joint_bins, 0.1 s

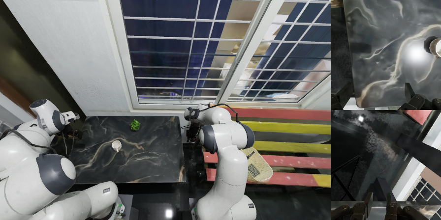R joints 8 33 -6 -111 18 113 56, 479 -233 28, -48 20 -85, -82 -46 35, 27. L joints 26 -14 12 -139 4 125 34, 357 588 246, 0 -1 -100, 1 -100 1, 87. Camera -47 -20 1081, 64 0 -77, 4 -100 3

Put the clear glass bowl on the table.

128 128 127 126 126 130 127 77 128 128 128 128 128 128 128 255
